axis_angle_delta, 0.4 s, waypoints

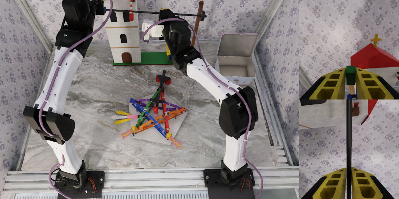R 550 -45 377, 96 26 4, -2 -9 100, 6. L 544 203 485, 100 0 -2, 0 -100 -9, 13. Camera -152 2 953, 49 1 -87, -1 -100 -2

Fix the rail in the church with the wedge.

right position: 0.0 0.0 -0.1; rotation: 0.75 0.39 0.54 0.3; gripper: 0.0
left position: 0.2 -0.3 -0.2; rotation: 0.36 -0.82 0.45 1.5; gripper: 0.0
